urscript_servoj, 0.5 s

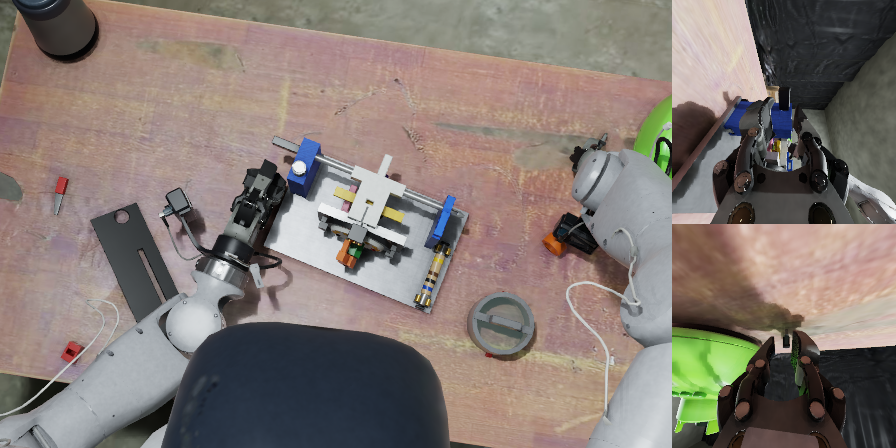R joints 4 -67 -73 -57 -101 -12 -4, 536 -376 25, 39 -13 -91, 32 95 0, 22. L joints 86 -69 -46 -79 -15 -27 25, 426 122 109, 97 -24 -7, 7 -2 100, 25. Camera 181 -15 1303, 15 2 -99, 15 -99 0
servoj([0.0763, -1.1757, -1.2800, -1.0003, -1.7700, -0.2157, -0.0774]) # right
rq_move(208) # right
servoj([1.5037, -1.1997, -0.8023, -1.3791, -0.2693, -0.4704, 0.4371]) # left
rq_move(203) # left

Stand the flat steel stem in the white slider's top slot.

servoj([0.0235, -1.1959, -1.2692, -0.9216, -1.7648, -0.2018, -0.1022]) # right
rq_move(205) # left
